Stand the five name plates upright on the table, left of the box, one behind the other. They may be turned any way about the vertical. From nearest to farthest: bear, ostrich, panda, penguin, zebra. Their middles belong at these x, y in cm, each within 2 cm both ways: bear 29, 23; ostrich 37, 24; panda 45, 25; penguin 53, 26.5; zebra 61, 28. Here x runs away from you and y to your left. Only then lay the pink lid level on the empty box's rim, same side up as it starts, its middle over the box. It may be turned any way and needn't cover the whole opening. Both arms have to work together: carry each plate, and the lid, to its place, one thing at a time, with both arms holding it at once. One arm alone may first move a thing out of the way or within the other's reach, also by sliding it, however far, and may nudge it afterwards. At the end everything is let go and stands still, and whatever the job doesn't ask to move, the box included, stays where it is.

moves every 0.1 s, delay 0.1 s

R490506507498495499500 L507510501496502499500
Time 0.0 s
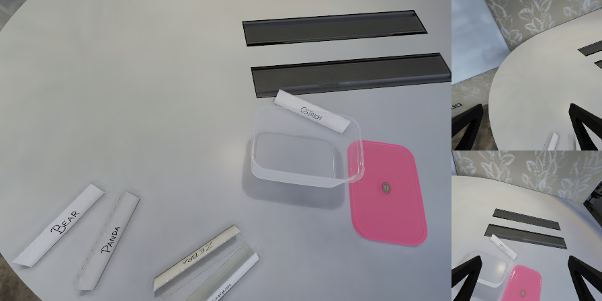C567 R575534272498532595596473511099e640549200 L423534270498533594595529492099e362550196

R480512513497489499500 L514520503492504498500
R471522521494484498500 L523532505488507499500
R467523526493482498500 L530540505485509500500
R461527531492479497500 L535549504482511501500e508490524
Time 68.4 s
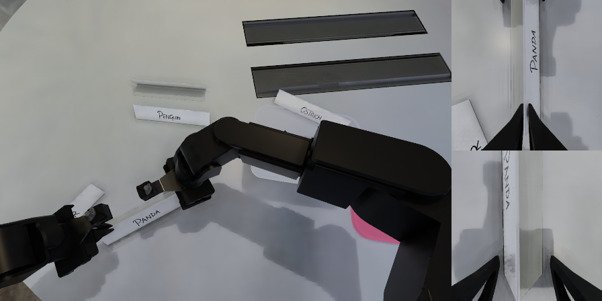C567 R475637279466592481452500588058e562573273 L443628259536590525549505413005e365554209

L501486503
L501489502
L501492501
L500492502
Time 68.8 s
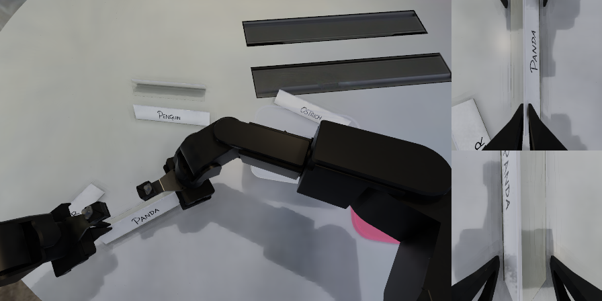C567 R475637279466592481452500588058e562573273 L443626260536590525549505413005e365553208

L500492502
L500492502
L501494501
L501497500
hold
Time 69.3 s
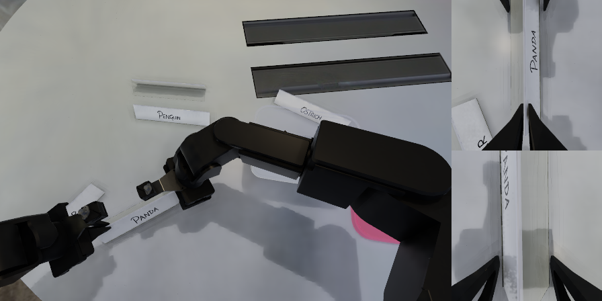C567 R475637279465592481452500588058e562573273 L443624260537589527549506413005e365553207

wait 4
R500497500
R500494500
R500494500500499500460
R500495501501499500460
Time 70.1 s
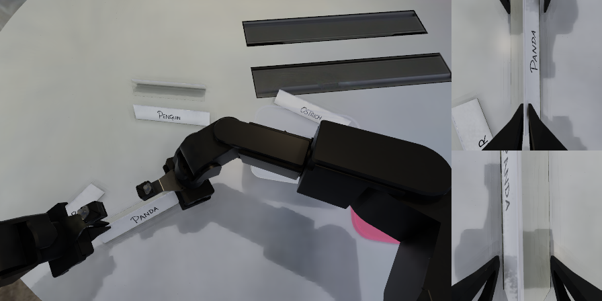C567 R475637279465592480452501588051e562573273 L443624260537589527549506413005e364553207

R500496501501500500460
R500496501501500500460
R500496501501499500460
R500496501501499500460
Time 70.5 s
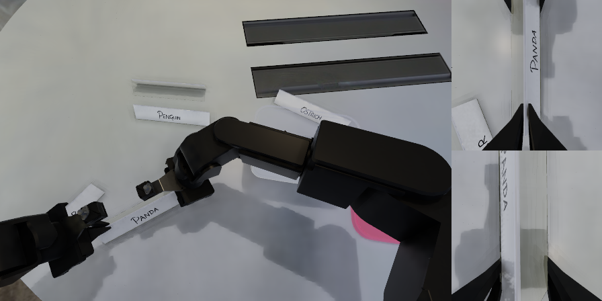C567 R475637279465592480452501588043e562573273 L443624260537589527549506413005e364553207

R500496501 L500500500500500500540
R500495501 L500500500500500500540
R500493501 L500503500499500500540
R500490500 L500504501498500499526
R500487499 L500507502497500499513
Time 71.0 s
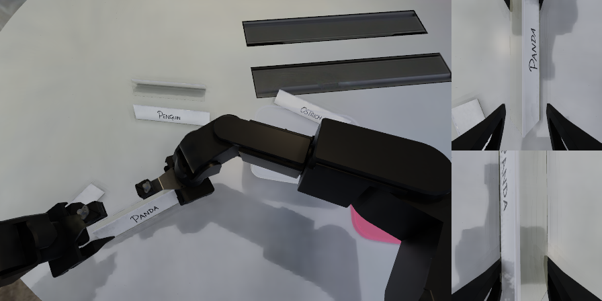C567 R475635279465592481452500588043e562572273 L443624260537589527549505413051e364553207

R499486498 L500508503497500499505
R499488498 L499509504497500500500
R500492499 L498509504
R500492499 L499509503497500500500
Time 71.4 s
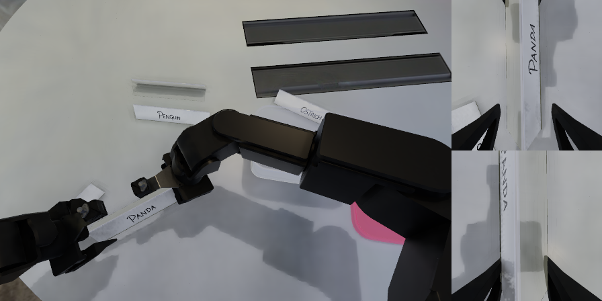C567 R475631279466592481451500587043e562569273 L444624260539588525548504413059e365553208

R500491499 L499510502497499500500
R500490500 L499510503497499500500
R500490500 L499510502497500500500
R501493500 L498509502497500500500
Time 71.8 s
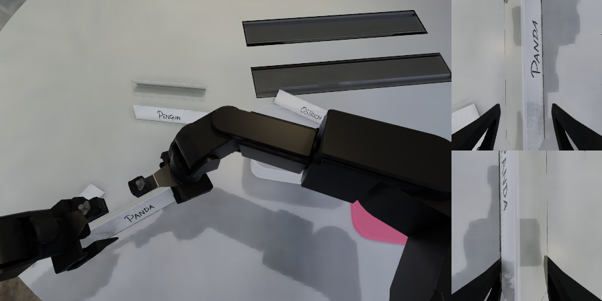C567 R475628279466592481451500587043e562567273 L444624261540588524549502413059e365553208

R501496500 L498509501
R501498500 L498508501
R501498499 L499508501
R501498500 L499508501
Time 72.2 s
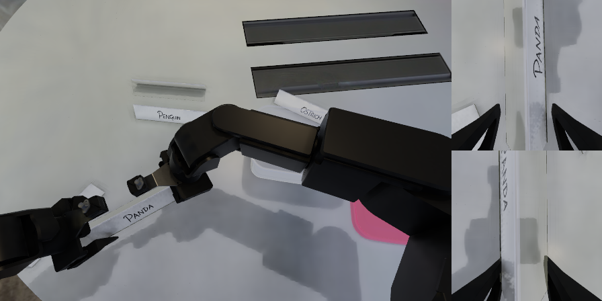C567 R475627279466592481451500587043e562566273 L444625261541588524548501412059e365553209

R501498500 L499508501
L498506500
L499503500
hold
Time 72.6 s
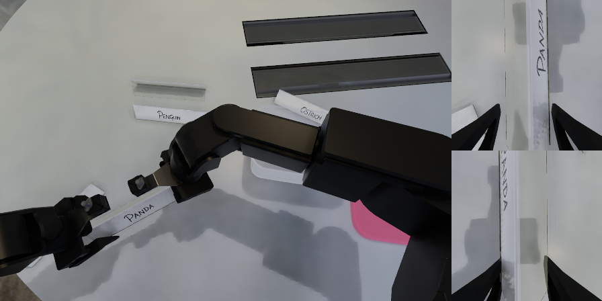C567 R475627279466592481451500587043e563566273 L443626262540589523549500413059e365553210

hold
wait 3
R500499500 L500500500500500500460
L500499500500500500460
R500498500 L500499500500500500460
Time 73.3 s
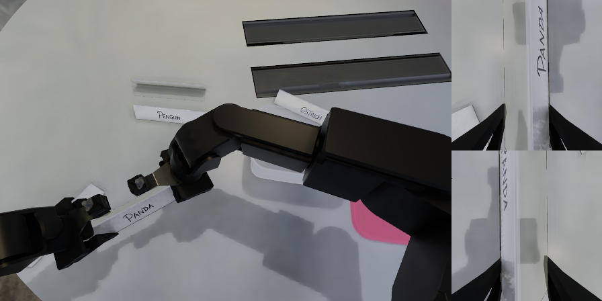C567 R475627279465592481452500587043e563566273 L443627262540589522548500413044e365553210

R500498500 L500498500500500500460
R503499506500503500490 L502499510500503500460
R507500512500506500490 L503499520500506500460
R511499521500510500490 L505498533501509501490
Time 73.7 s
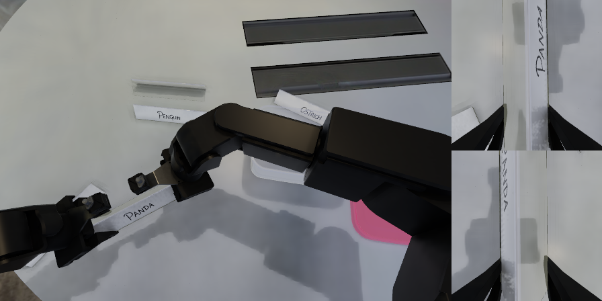C567 R476627280465592481454500589043e564566273 L444627263542589520546499411043e366553212

R512498525500512500490 L506496540501511501490
R514496531500514500490 L507495549502513501490
R516495535501516500490 L509494556502514500490
R516495537501517500490 L510494560502515501490
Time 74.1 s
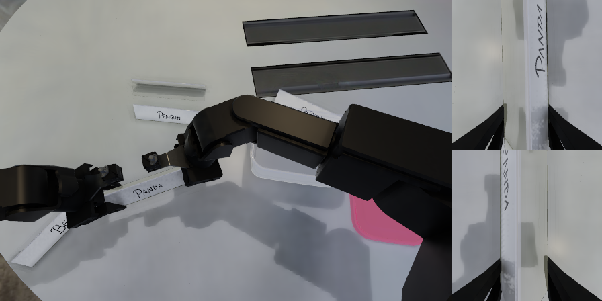C567 R481627289463592487469501595043e568566272 L447627278545589512530498404043e373552227

R516495537501517500490 L509494563502515501490
R515497537501517500490 L510495563503514501490
R514498537501517500490 L510497562503514501490
R513505533501515500490 L510505556502512501490
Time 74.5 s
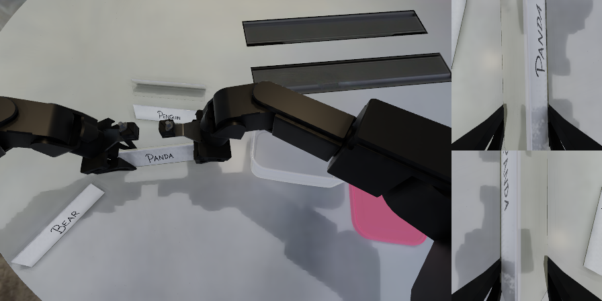C567 R486626302461592496492501600043e572565272 L450626300546589501506498400043e388551246

R512514529500514500490 L510513550501510501490
R508525518500509500490 L506522533501505501490
R504533509499505500490 L503528518499501500490
R500530501 L499526505
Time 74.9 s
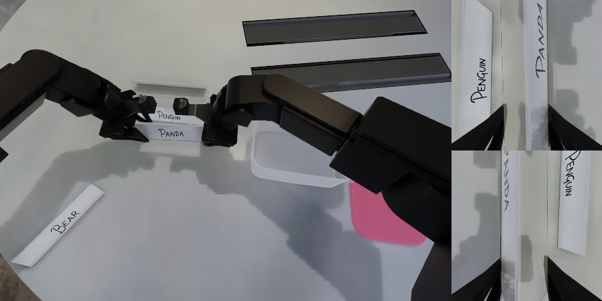C567 R491630313460592504508499600043e573567271 L455631316546589496491501400043e405557259

R501525501 L498520502
R499515501 L497508502
R498511500 L495503501
R499509500 L496501501
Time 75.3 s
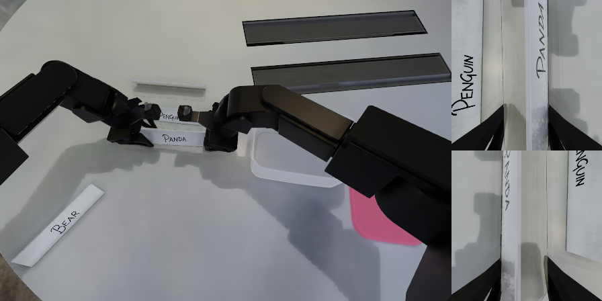C567 R491635312460592503509501600043e572571271 L456637316546588494490499400043e407562261

R499508501 L496501501
R499507501 L496501501
R499508501 L496501501
R499506500 L497501501
R500506499 L498501500
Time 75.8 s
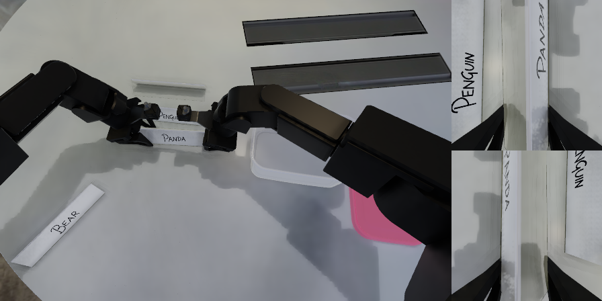C567 R490636313460592503509500600043e572571271 L455638316546589495491499400043e407562261

R501504500
R501503500
R501503500
R501503500
R501502500
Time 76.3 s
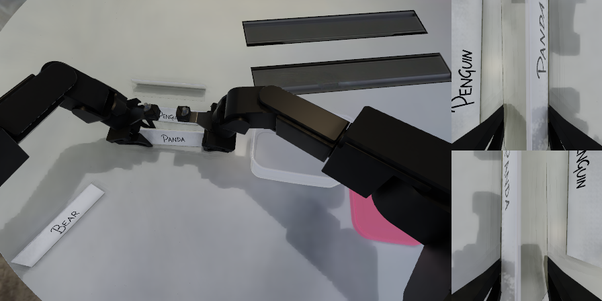C567 R490636313460592503509500600043e571571272 L454638316545589495491499400043e407562261

R501502500
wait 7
R501501500500500500514 L501499500501500500514
R502501500500500500514 L501499500501500500513
R501500500500500500513 L499500499500500500512
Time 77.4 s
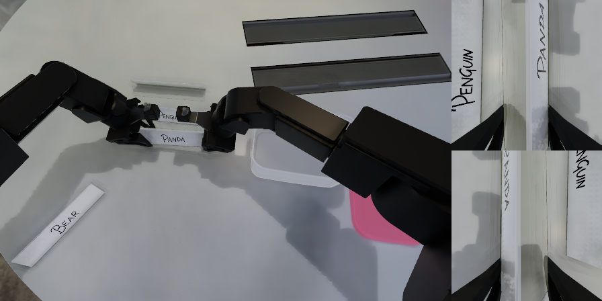C567 R490637313460592504510500600048e571571272 L454638317545589496491500400048e407562261

R497495497 L500502497
R497493498 L502502499
R497494499 L503501499
R497495499 L502501499
R498483499 L502491499
